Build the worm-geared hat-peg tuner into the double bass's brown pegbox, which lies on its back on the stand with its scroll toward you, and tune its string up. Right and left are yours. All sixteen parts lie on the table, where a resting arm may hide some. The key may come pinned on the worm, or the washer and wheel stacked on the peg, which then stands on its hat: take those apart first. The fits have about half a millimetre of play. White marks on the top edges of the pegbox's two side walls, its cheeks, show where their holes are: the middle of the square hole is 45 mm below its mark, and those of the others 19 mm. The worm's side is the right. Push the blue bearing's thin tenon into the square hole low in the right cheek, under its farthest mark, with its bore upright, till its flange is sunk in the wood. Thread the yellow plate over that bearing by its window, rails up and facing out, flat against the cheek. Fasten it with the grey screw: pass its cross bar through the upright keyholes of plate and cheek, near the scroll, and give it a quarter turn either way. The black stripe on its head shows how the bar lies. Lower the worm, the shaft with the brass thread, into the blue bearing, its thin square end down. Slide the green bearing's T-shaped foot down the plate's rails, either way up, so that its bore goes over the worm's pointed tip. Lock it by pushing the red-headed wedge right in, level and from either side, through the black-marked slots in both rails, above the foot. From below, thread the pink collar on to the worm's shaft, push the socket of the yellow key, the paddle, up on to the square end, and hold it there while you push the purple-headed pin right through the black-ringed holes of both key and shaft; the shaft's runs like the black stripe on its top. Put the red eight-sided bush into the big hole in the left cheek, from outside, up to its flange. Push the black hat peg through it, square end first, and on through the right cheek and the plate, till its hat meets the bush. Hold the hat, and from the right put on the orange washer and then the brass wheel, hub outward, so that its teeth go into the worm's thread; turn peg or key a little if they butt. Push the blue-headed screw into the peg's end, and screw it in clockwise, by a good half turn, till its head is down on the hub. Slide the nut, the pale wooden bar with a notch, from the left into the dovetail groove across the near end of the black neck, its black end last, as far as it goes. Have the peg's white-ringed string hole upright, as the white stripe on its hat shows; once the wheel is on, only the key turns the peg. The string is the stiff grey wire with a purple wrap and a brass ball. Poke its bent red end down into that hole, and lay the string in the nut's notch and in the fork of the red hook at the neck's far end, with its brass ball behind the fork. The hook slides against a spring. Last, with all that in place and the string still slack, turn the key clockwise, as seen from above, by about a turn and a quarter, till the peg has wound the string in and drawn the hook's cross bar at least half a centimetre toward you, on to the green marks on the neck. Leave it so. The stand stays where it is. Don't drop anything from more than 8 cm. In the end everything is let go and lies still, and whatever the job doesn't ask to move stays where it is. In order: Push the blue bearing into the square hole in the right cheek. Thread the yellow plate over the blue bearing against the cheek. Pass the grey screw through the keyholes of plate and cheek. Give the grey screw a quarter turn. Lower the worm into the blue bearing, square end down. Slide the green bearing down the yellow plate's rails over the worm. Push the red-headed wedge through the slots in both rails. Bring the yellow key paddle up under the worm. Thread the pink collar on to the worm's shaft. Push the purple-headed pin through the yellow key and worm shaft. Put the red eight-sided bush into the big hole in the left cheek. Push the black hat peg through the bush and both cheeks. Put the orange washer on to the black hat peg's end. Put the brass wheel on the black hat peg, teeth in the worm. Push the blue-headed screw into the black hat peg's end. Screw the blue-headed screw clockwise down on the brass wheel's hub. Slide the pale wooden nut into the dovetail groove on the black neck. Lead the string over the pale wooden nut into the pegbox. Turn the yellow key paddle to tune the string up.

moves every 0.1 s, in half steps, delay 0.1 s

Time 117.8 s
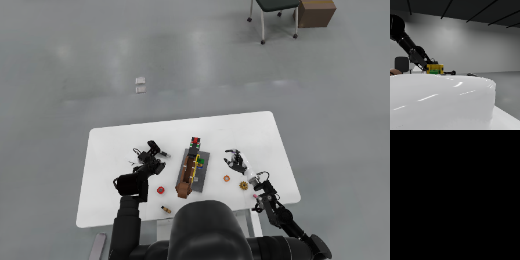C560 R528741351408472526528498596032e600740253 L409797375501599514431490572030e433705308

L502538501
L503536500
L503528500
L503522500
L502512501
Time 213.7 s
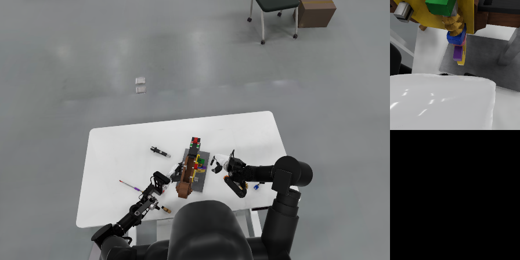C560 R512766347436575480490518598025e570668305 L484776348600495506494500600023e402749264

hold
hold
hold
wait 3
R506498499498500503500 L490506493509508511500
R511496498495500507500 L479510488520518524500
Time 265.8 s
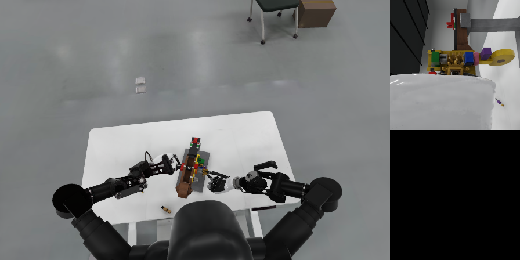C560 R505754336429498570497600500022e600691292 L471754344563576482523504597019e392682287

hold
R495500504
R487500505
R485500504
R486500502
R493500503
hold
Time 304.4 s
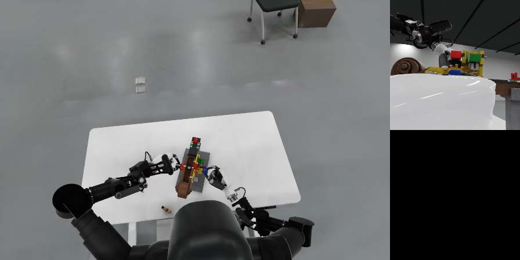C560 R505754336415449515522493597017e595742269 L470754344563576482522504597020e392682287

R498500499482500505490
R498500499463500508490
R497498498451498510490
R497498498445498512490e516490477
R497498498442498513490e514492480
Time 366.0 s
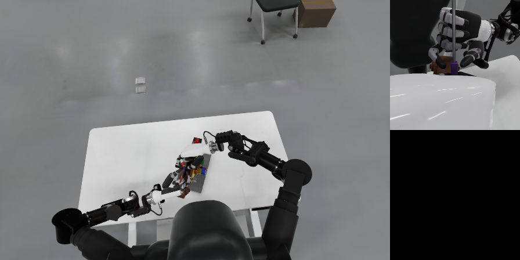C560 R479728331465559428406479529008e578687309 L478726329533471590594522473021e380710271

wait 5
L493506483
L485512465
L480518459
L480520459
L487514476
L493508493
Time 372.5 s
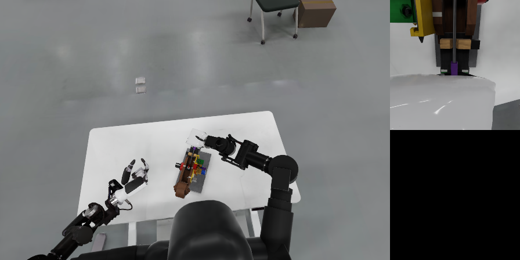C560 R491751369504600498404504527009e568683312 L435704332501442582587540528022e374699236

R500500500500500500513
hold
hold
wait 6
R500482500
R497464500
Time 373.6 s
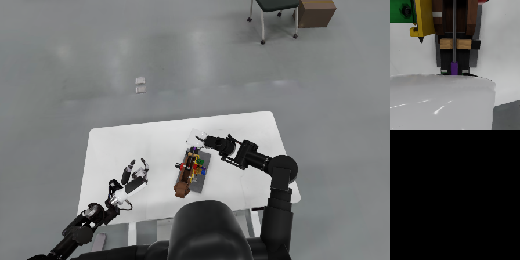C560 R491750369504600498404505527021e568683312 L435704332501442582587540528022e374699236

R496452502
R498454503
R501470506
R500486503
R502496501
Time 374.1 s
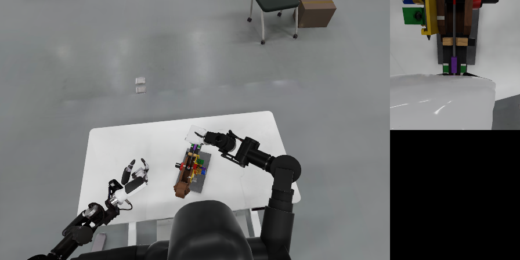C560 R491742369504600498404504527021e569679310 L435704332501442582587540528022e374699236

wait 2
R522480496495500504500
R544462490490502507500
R572446485481508516513
R588444476472512522513
R589460477463520528516
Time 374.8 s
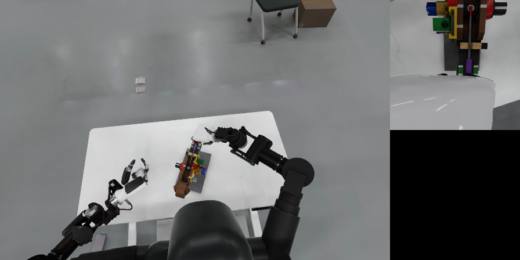C560 R501735365496599486404500529029e577677306 L435704332501442582587540528022e374699236

R580478473456524535513
R566506473453526535517
R553524474454528534513
R536544474454530534516
R526556474454534534512
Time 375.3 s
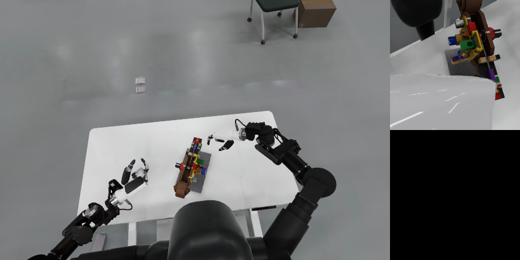C560 R514731358464582456413488548050e591680299 L435704332501442582587540528022e374699236

R510576473454536531516
R498588474455536529513
R482604473459534527510
R472616473460536526506
R462612473465528519500
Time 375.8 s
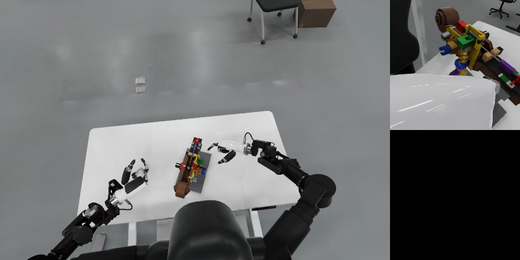C560 R514750353425543450441489580072e597694296 L435704332501442582587540528022e374699236

R459602478474520513500
R459582486483514510500
R460572487485510507500
R477542491490506503500
R490518493
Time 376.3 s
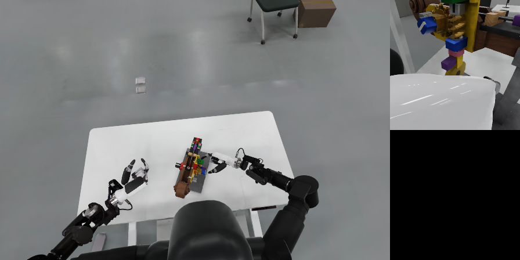C560 R505770350414527457455498589073e593708299 L435704332501442582587540528022e374699236

R500504500
hold
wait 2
R485506494503484495505
R466510489507468490505
R468498497512456486500
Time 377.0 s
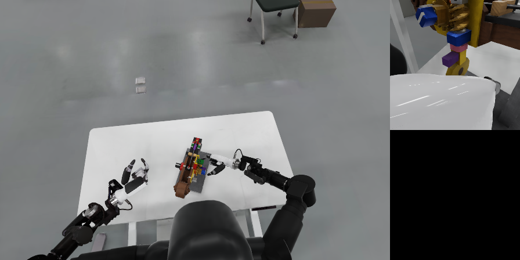C560 R503773348418528451449501586075e590709301 L435704332501442582587540528022e374699236

R479492505513450485500
R480494503514454488500
R473500493514458490500
R474504484513464492500
R478504487512470494500
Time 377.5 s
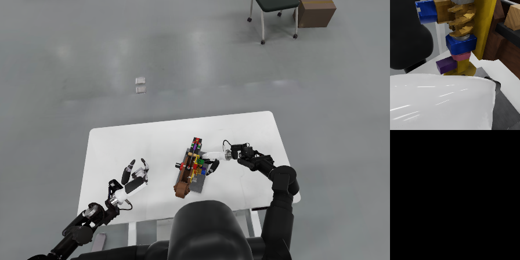C560 R498775346447543427419501559075e577708310 L435704332501442582587540528022e374699236

R486502492505482496500
R491498499
hold
hold
hold
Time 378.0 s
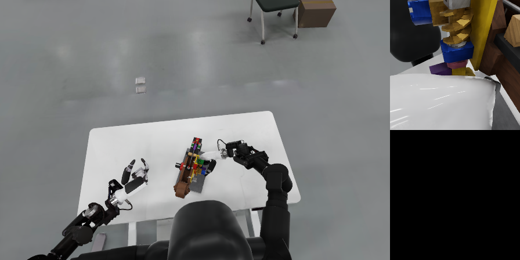C560 R496775345456547423413501550075e571708312 L435704332501442582587540528022e374699236

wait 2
R500500500502500501483
R500500500502500501483
R501500498500500500487
R501500498500500500494
hold
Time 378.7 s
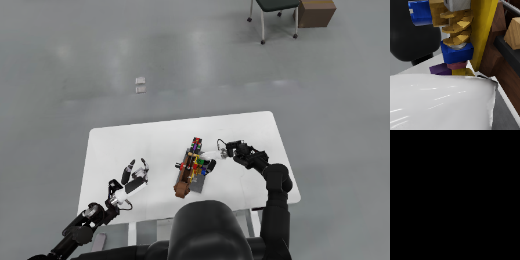C560 R496775345456547423413500550059e571708312 L435704332501442582587540528022e374699236

hold
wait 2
R500500500500502500494
R500500500500502500494
hold
hold
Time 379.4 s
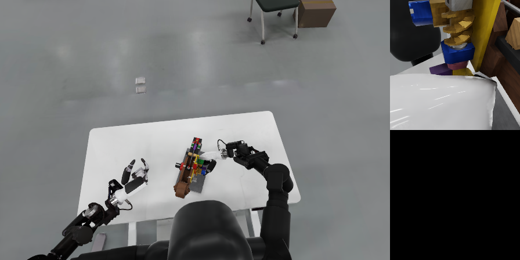C560 R496775345456548424413500550052e572708311 L435704332501442582587540528022e374699236

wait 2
R500500500496512502490
R500500500491522506490
R504502498489532509500
R501502498489538509500
R505504496486542510500
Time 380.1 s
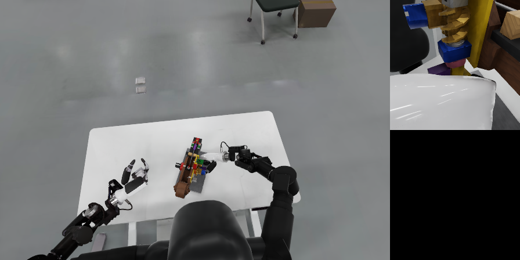C560 R495774345440541431424499565044e579709309 L435704332501442582587540528022e374699236

R505502496486544512500e553524464
R505504493487544515500e549530461
R506508492488544516500
R504508491490544515500
R500500500500500500500
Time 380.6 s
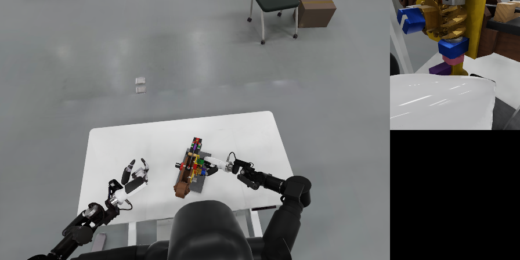C560 R495774346415527455453498588042e589714301 L435704332501442582587540528022e374699236

R500500500500500500500
R498490516502514504500
R499504492
hold
hold
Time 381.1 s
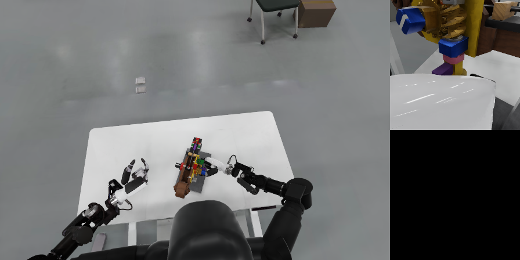C560 R495774346410524463461498592042e591716299 L435704332501442582587540528022e374699236

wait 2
R504504498498510503500
R507506497494520508500
R510512493492530511495
R510512493492538514495
R504512488493538517494
R498512489496538517500
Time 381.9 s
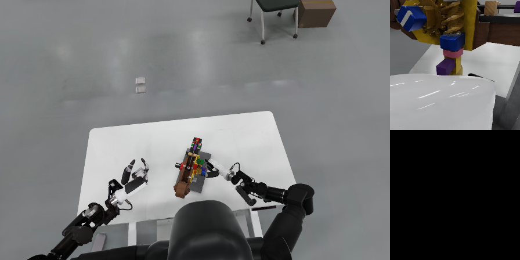C560 R497774347402514487486499599036e593721295 L435704332501442582587540528022e374699236

R494510488497534515494
R491510489497528515495
R491508491499522512494
R490508490499518509495e485580431
R496518485494510505489
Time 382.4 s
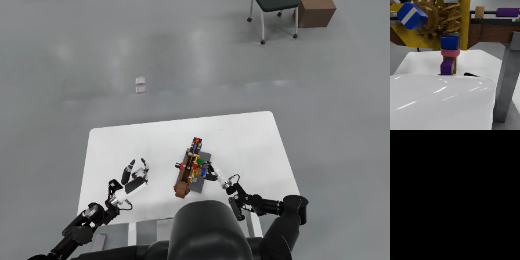C560 R497774348401501514514497599025e591734288 L435704332501442582587540528022e374699236

R497522480492502501491
R497506493
R498498499
hold
hold
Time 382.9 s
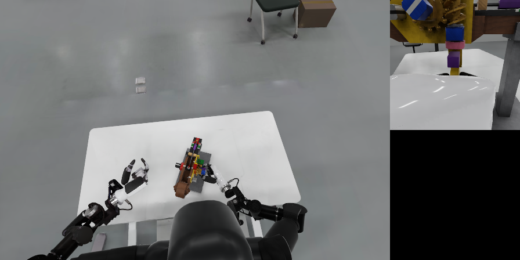C560 R496776346401501517517500599015e590740282 L435704332501442582587540528022e374699236

R497500500500500500495
R497500500500500500495
hold
hold
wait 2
R500500500500506503493
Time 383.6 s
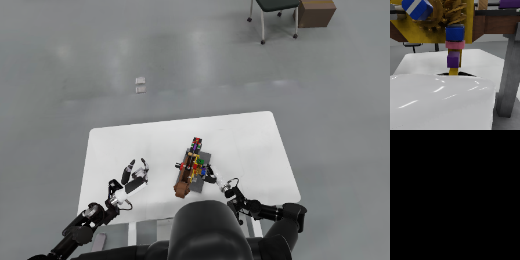C560 R496776346401501517517500599010e589740281 L435704332501442582587540528022e374699236

R499500502501510506493
R498506496500516507493
R498506496501520508493e459564422
R497508490499524512493
R497508490498524513493
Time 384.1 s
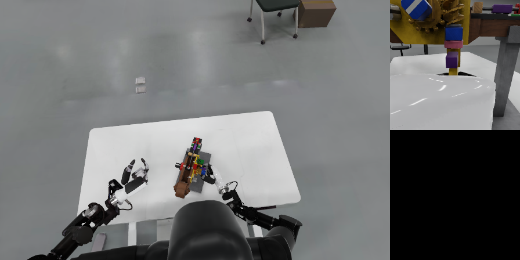C560 R496776347404496529529498596010e584750271 L435704332501442582587540528022e374699236

R496506492499520512493
R496506492498512506493e463524455
R496506492496504502493e485510477
R499504494
hold
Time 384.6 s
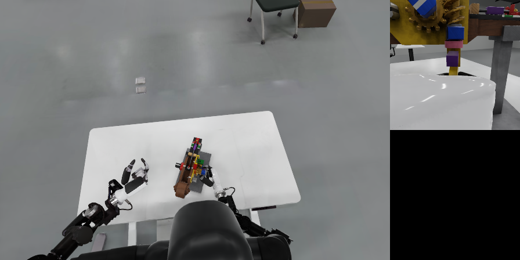C560 R496776346409491540540499592010e575757260 L435704332501442582587540528022e374699236

hold
hold
R498502499499500502540
R498502499499500502540
R500502500500500500540
R502502501500500500539
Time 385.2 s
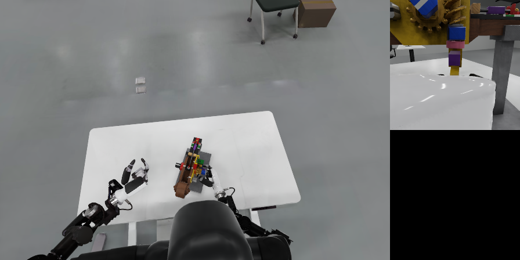C560 R496776346409491540540500592044e575757259 L435704332501442582587540528023e374699236

R502500501500500500527
R502500501500500500510
hold
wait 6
R516496492499484494500
R530490485495466489500
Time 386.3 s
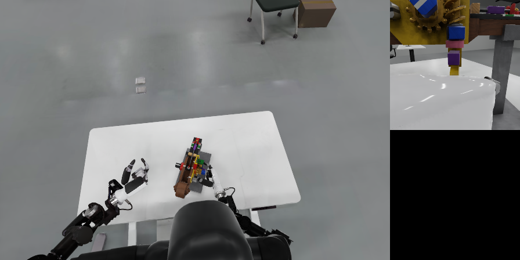C560 R496776345408491537537501593075e577756260 L435704332501442582587540528023e374699236

R533488494497454480500
R524490505500448476500e569444548
R516490516504444473500e550442565
R510494517504442473500
R508488523510444475500
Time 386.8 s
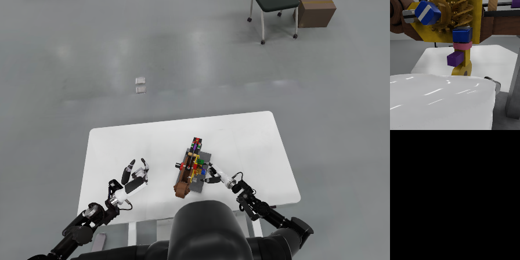C560 R500775343401508492492502600075e591744271 L435704332501442582587540528023e374699236

R504486525512444476500
R497488522513444478500
R494484523515444479500
R487486515515446482500
R482486515518448485500
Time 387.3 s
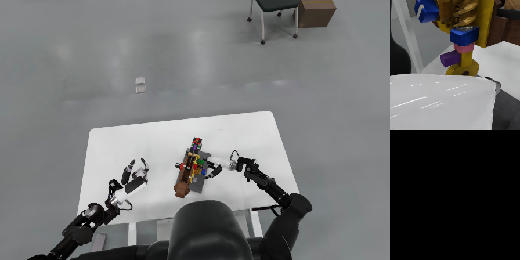C560 R500775345422530445442501582075e589732291 L435704332501442582587540528023e374699236

R480488508516452487500
R483488507517458490500
R485490504515464493500
R486492502511470495500
R488492504507484497500
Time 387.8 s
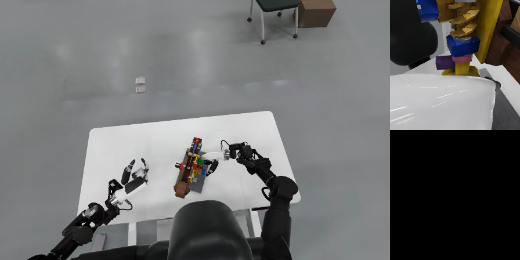C560 R498775345453545424415500553075e577723305 L435704332501442582587540528023e374699236

R491492506
hold
hold
hold
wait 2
R499500502501500498484
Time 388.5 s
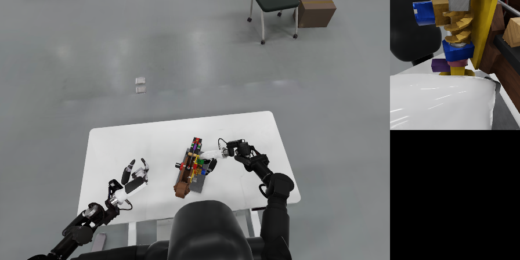C560 R497774346456547423413500549075e574721307 L435704332501442582587540528023e374699236

R499500502502500497484
R497498500501498498487
R500498500500500500494
hold
hold
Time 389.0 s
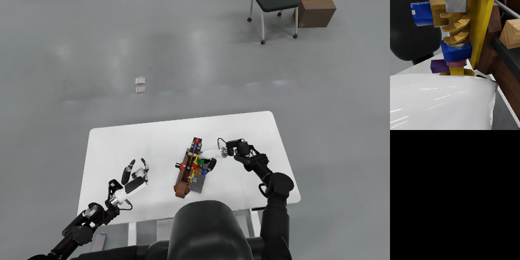C560 R497774346457548423413500549058e574721307 L435704332501442582587540528023e374699236

hold
hold
R500502500500500500493
R500500500500500500493
R500500500500500500495
R500500500500500500495
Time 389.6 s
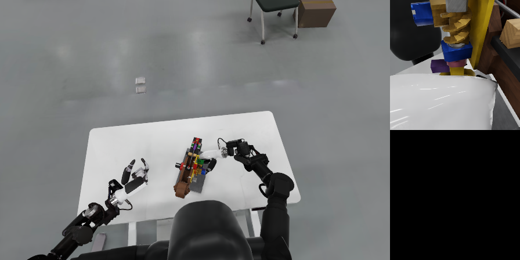C560 R497774346457548424413500549057e574722307 L435704332501442582587540528023e374699236

R500500500500500500495
R500500500496512502487
R500500500491524506490
R501502498489536509490
R502504497488542511490
R505504496488546514490
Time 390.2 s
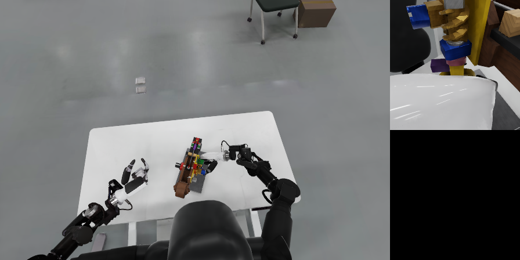C560 R496774346440541431425501566057e581726301 L435704332501442582587540528023e374699236

R505504496487548515490e549528444
R505506496488548516490e543526442
R505504496491548516490
R505504493492550519490
R503504492493548520490
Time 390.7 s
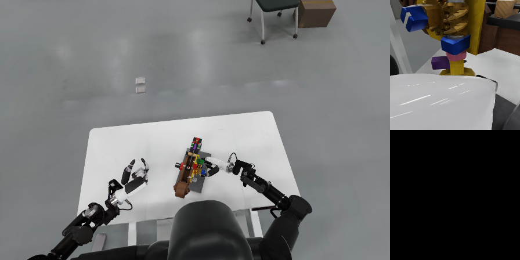C560 R497774346411525461460499592057e590735286 L435704332501442582587540528023e374699236

R501504491493548520490
R499504492495548521490
R497504490497548522490
R495506489497546522490
R495504489498542520490e463544449
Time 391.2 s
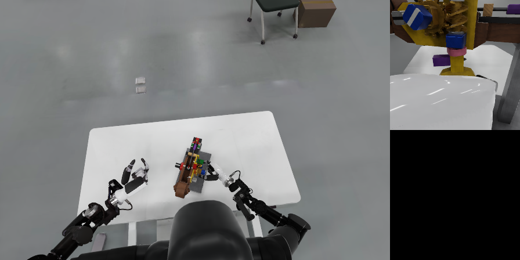C560 R497774346400507504504498600057e589746271 L435704332501442582587540528023e374699236

R494504491500538517490
R495504494501534516490
R495504494501528513490
R493504495500516507527e460524460
R495502497499504504527e476514471
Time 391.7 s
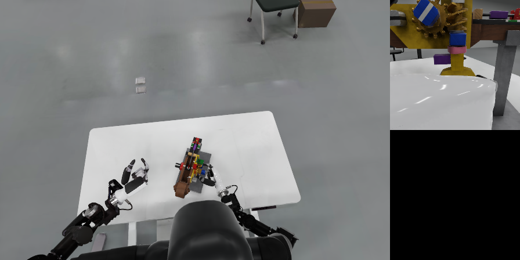C560 R497774345406494534534498594059e580755261 L435704332501442582587540528023e374699236

R496504495498500503514
hold
hold
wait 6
R509506501497484493500
R517510504495468487500
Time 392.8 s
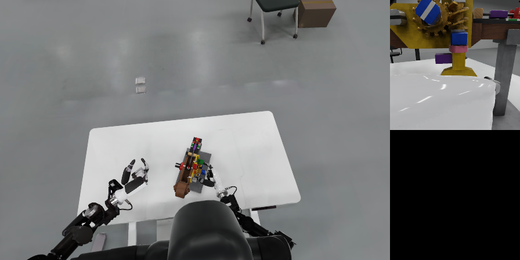C560 R496775344406493533533501595075e578755259 L435704332501442582587541528023e374699236

R522502513499456480500
R517496514502448477500e555450564
R513494519506446475500
R509492519506446475500
R507488522508446474500
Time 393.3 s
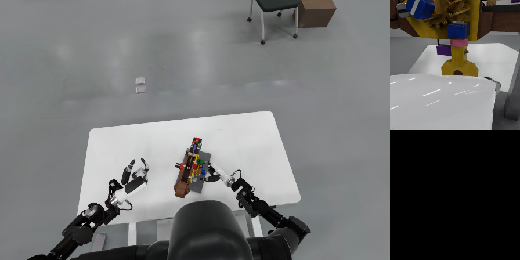C560 R498777345401510489489501599075e589745272 L435704332501442582587541528023e374699236

R504486522512444476500
R498486520513444478500
R493486520515446479500
R488486516516448484500
R485486511516450484500
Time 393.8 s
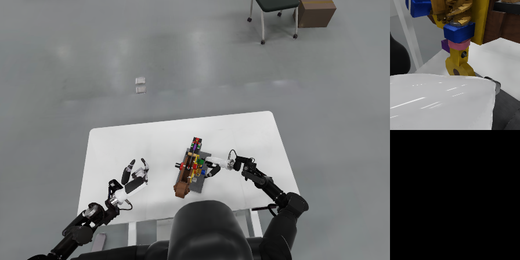C560 R498777346424532444441501581075e586733292 L435704332501442582587541528023e374699236

R484488508515456486500e448450566
R483486507516460492500
R489486509515466493500
R488490504512470494500
R489492505507484497500
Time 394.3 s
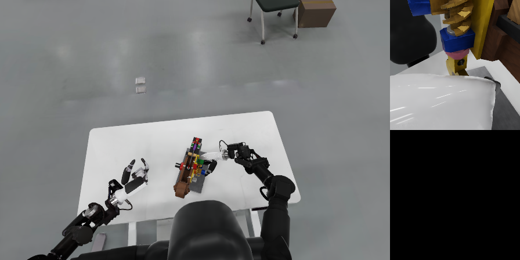C560 R497777346453546424415501553075e575724305 L435704332501442582587541528023e374699236

R491490506
R498496503
hold
hold
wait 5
R500500500500500500460
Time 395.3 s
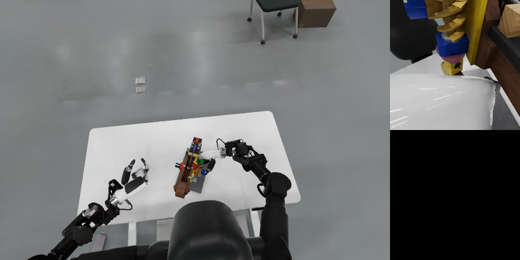C560 R496776347457548423413501550075e572722308 L435704332501442582587541528023e374699236

R502498501500500500460
R502500501500500500460
R502500501500500500474
R500500500500500500490
hold
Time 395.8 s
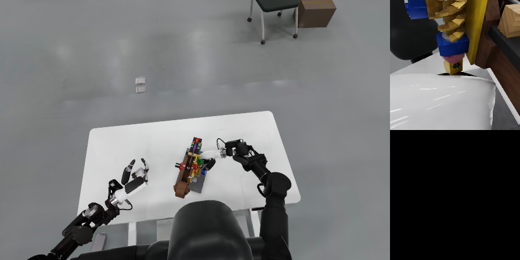C560 R496776347457548423413501550012e572722308 L435704332501442582587541528023e374699236

hold
hold
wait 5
R500500500496512502491
R500500500493524507491
R502502497488536511492
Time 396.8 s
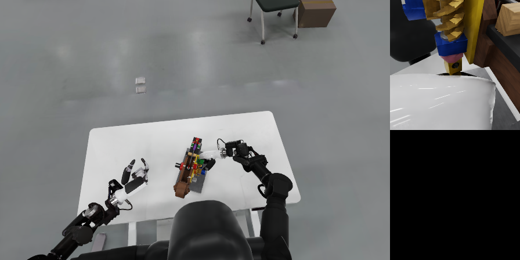C560 R495776347452546425416501554011e574723306 L435704332501442582587541528023e374699236

R504504498486542512492
R505504496488546514492
R505504496487548515492
R505504493487550518492
R505504493489550519492e537528441
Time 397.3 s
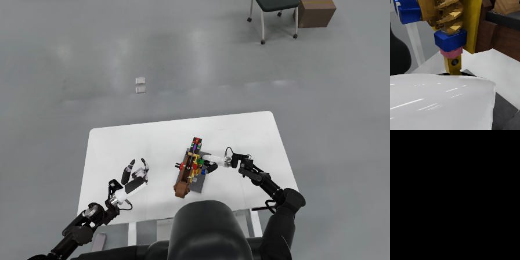C560 R495776347421532447444500583011e586733293 L435704332501442582587541528023e374699236

R503504492491548520492e529528442
R503502495492548519492
R502502494493548520492
R500504490495548521492
R497504490497548522492
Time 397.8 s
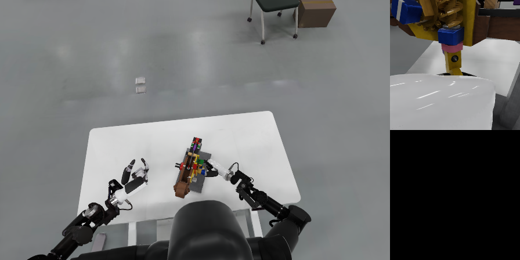C560 R496776348402514487487499599011e590742278 L435704332501442582587541528023e374699236

R497504490497546522492
R497502490498542520493
R494502491502538518493
R493504493501532516493
R495504494500528514493
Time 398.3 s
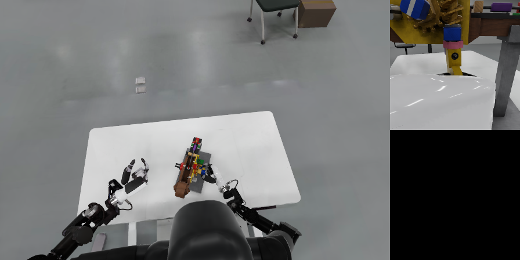C560 R496776347403498526526498597010e582753265 L435704332501442582587541528023e374699236

R496502495500516507540e460524460
R496502495500504503540e476514471
R496506492498500503540
R498506496497500500538
R500504497498500499526
